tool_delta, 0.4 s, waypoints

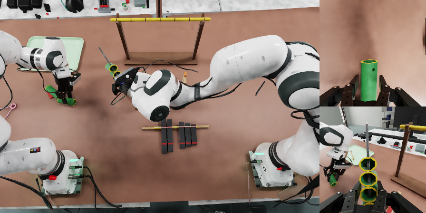R -200 772 436, -54 50 68, 79 2 61, 39. L -557 1014 432, -9 83 -55, -16 -56 -81, 48. Camera 1039, -2 93 36, 100 2 0

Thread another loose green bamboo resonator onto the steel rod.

R500500500500500500461 L512491493500503499499
